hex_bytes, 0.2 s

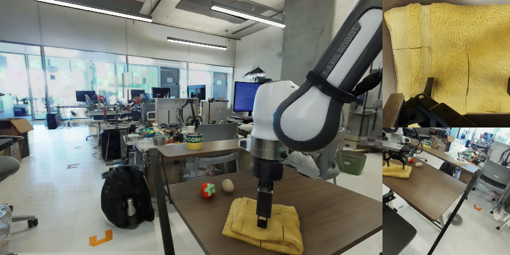R 195 309 453, 0 100 0, -40 0 -92, 89. Camera 332, 0 16 99, 100 -2 0

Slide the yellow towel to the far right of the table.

88A6968008027FA81D001
